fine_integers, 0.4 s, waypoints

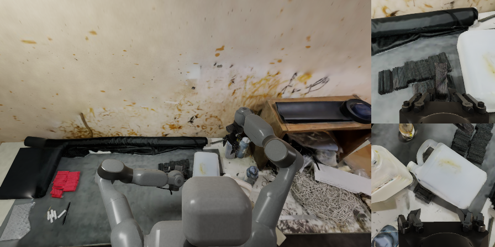R 583 -266 312, -6 12 -99, 87 48 0, 75. L 518 37 137, 59 -11 -80, -19 -98 0, 26. Camera -113 36 1359, 67 -2 -75, -3 -100 1
58303,-26585,31172,-15357,-26055,-1041,7487,51792,3671,13738,29089,-2746,9800,2613

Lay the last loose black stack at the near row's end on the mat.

58335,-26501,31198,-15264,-26109,-1097,7498,51178,7583,10537,29561,-1098,9920,0
